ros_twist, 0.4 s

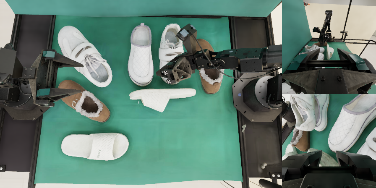R 67 -60 147, 8 74 -67, 63 -56 -54, 30. L 0 186 274, -1 -100 -6, -100 1 4, 69. Camera -149 10 767, 21 0 -98, 1 -100 0

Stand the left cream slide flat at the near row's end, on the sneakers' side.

right_twist: {linear: {x: -0.205, y: -0.056, z: -0.012}, angular: {x: 0.15, y: -1.43, z: 0.49}}
right_gripper: {position: 0.031}
left_twist: {linear: {x: 0.000, y: 0.000, z: 0.000}, angular: {x: 0.00, y: 0.00, z: 0.00}}
left_gripper: {position: 0.069}
